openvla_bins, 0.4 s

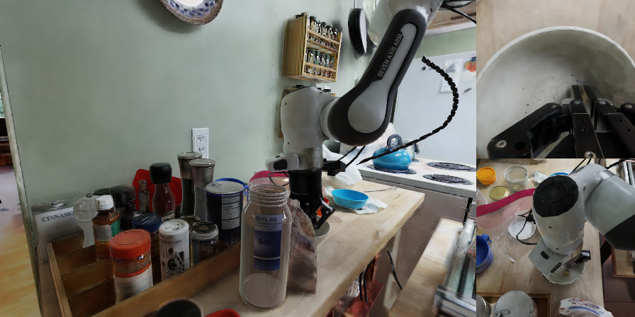R 169 189 550, 10 99 10, 70 0 -72, 8. Camera 315, 2 -98 -20

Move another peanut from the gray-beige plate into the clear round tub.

130 94 123 128 128 128 0
